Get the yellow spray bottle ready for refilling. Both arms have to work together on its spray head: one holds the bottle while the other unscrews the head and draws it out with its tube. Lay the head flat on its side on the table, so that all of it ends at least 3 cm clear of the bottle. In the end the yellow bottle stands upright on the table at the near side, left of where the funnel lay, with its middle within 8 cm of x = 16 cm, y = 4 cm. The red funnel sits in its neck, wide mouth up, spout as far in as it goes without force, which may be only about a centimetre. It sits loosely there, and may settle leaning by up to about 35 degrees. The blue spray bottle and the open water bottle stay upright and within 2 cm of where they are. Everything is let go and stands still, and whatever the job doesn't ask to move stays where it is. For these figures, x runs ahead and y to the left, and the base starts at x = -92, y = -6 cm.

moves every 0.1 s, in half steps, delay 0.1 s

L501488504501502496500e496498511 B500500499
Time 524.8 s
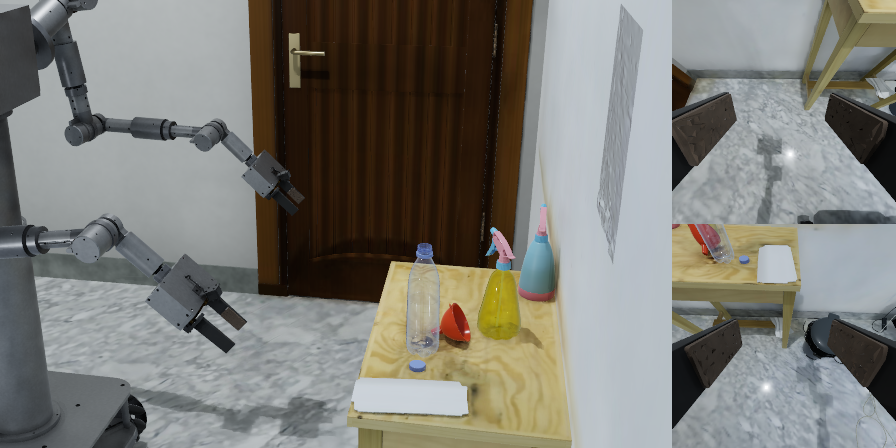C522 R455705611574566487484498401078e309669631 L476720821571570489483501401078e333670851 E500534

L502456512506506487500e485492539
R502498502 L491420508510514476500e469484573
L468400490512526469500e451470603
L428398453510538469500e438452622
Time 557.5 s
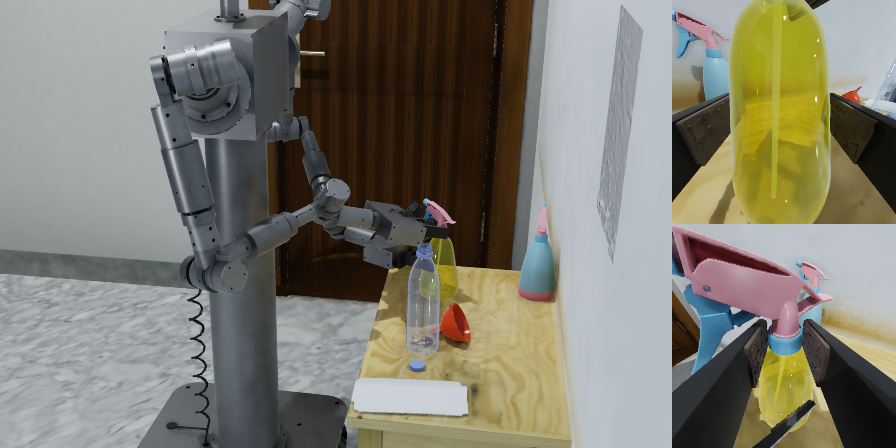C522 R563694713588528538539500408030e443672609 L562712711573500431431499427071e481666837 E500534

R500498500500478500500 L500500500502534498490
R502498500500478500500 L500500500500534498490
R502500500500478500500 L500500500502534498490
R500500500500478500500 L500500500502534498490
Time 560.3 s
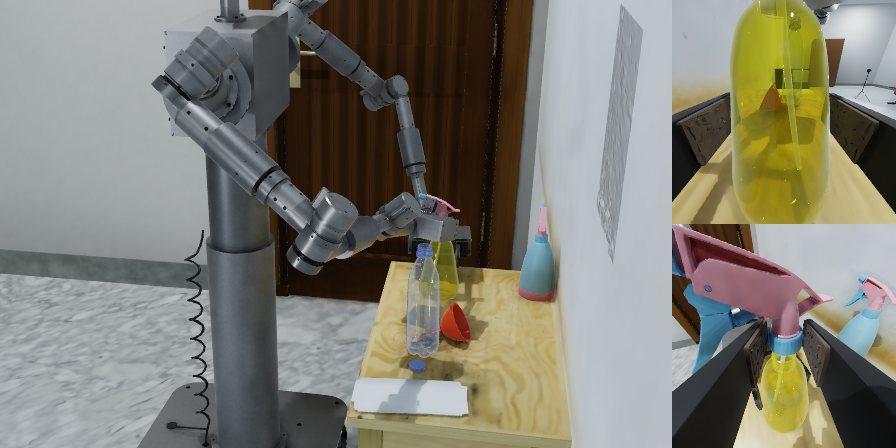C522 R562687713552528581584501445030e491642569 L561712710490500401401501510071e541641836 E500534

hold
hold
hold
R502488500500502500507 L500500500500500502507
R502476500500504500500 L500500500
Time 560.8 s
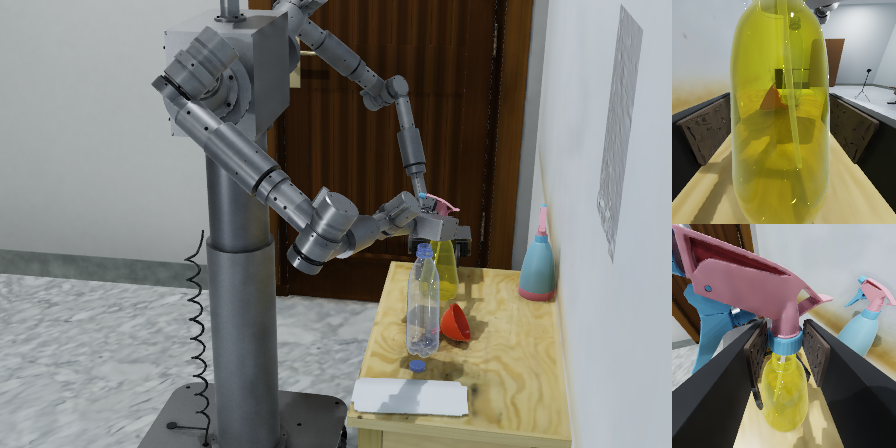C522 R563686713553528580583501445030e491642568 L561712710490500401401501510072e541641836 E500534

R502472500 L500502500
R502474498498504500500
R504474497 L500502500
R504474497500504500500
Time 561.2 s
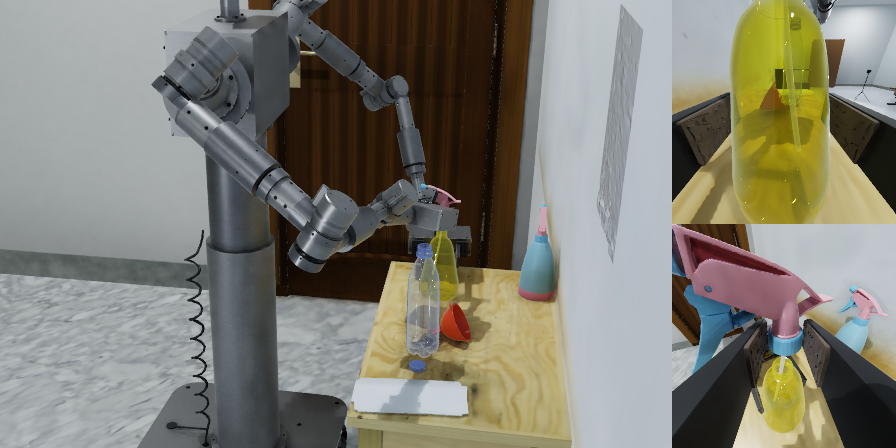C522 R563680712555529579582500443030e492641568 L561712710490499401401500510072e541641835 E500534

R504472497e496502499
R504472497500502500500
R504474497500504500500 L500502500
R504472499 L500504500
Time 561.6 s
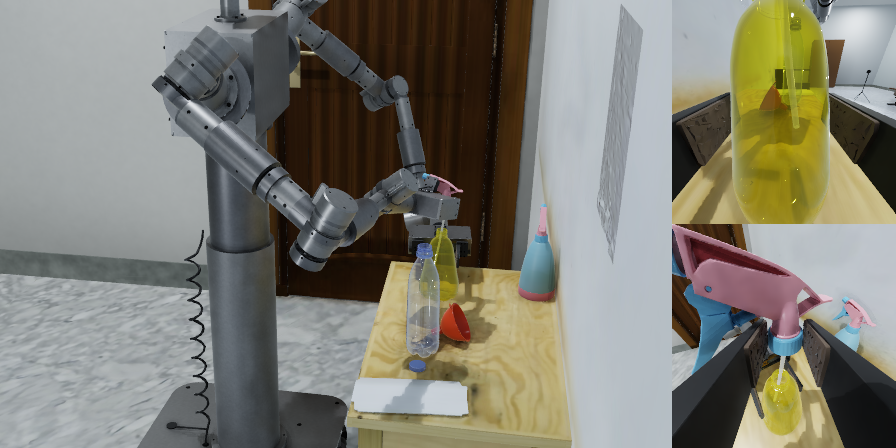C522 R564674712557528577580500441030e492640567 L561712710490499401401500510072e541641835 E500534

R502480500
R502480498500504500500
R504474497
R504472497500504500500
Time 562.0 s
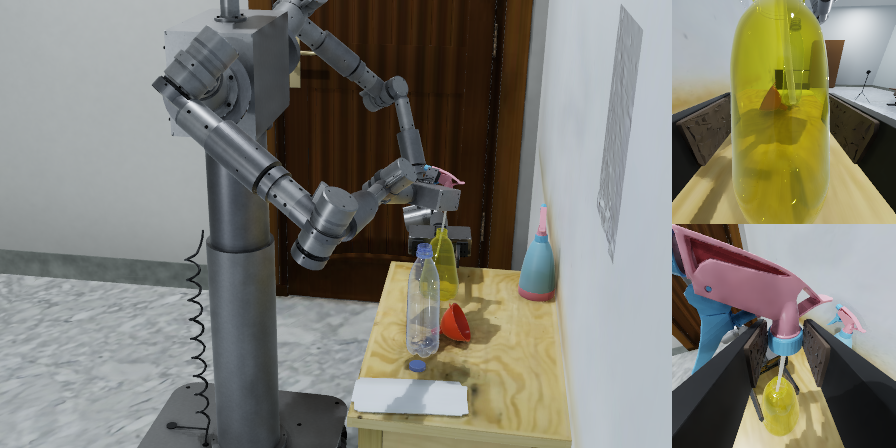C522 R564669712558528576579500439030e493639567 L561712710490499401401500510072e541642835 E500534

R504472497
R502472500500504500500
R504472499
R502476500500502500500
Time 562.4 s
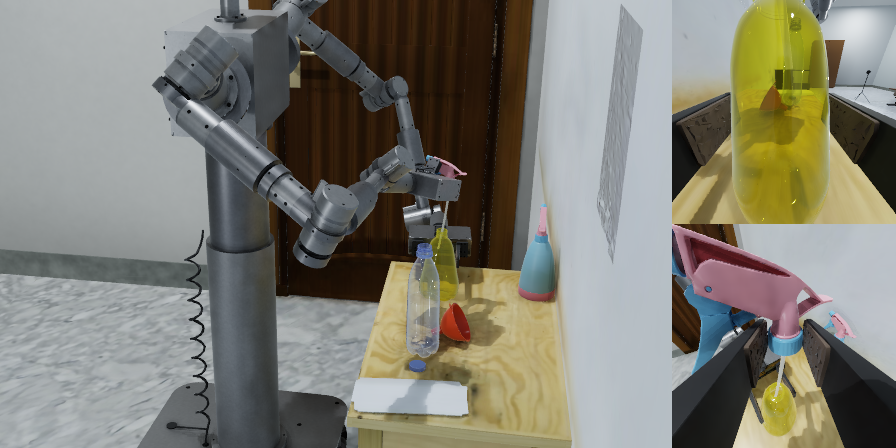C522 R565664711561529574578500437030e493638567 L561712710490499401401500510072e541642835 E500534

R502476500500502500500
R502474498500504500500
R502476498
R502480500500502502500
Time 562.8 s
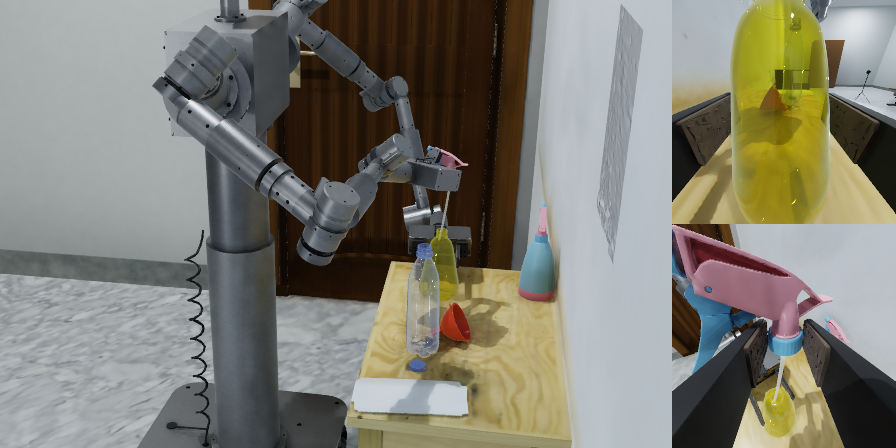C522 R565659711562529573576500435030e495637567 L561712710490499401401500510072e541642835 E500534

R502480500
R502482498498502500500e497506505
R502484498e495510505
R502484500500502500500
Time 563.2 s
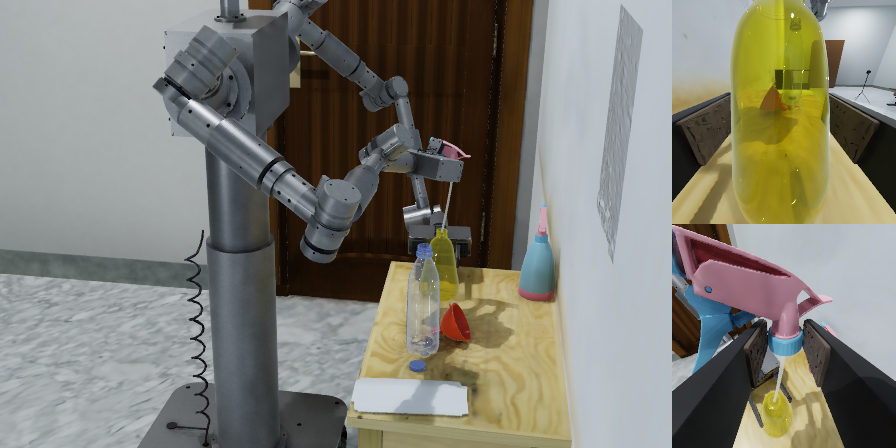C522 R566654710563530572575500434030e496637567 L561712710490499401401500510072e541642835 E500534

R502488500
R502490500
R500490500500502500500
R500490500
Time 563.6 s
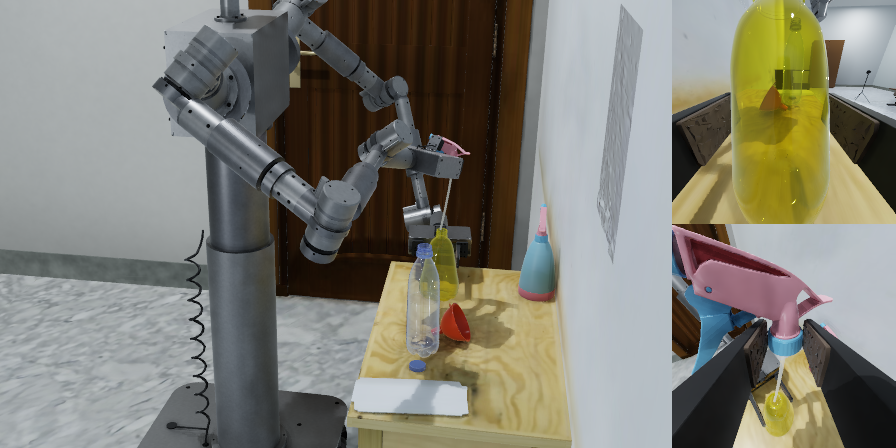C522 R567652710564530571574500433030e496637568 L561712710490499401401500510072e541642835 E500534

R502492500
R502492500
R500490500500502500500
R500490500e493510505
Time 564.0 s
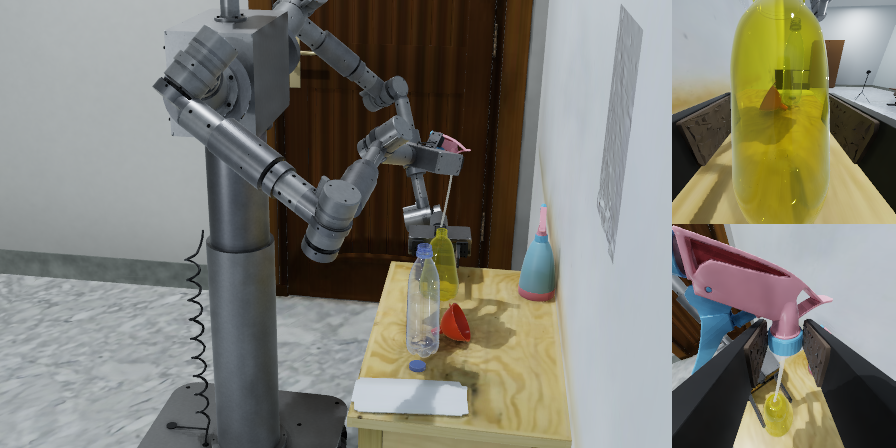C522 R567651710564530570574500432030e496637568 L561712710490499401401500510072e541642835 E500534

R502492498e493510503
R502492498
R502492500
R500492500500502500500
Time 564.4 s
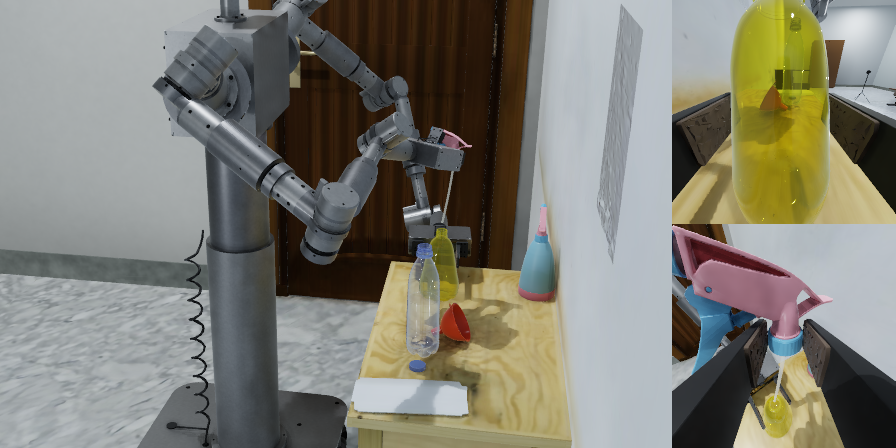C522 R567649710565530570574500432030e496638569 L561712710490499401401500510072e541642835 E500534

R500490500
R500492500
hold
hold
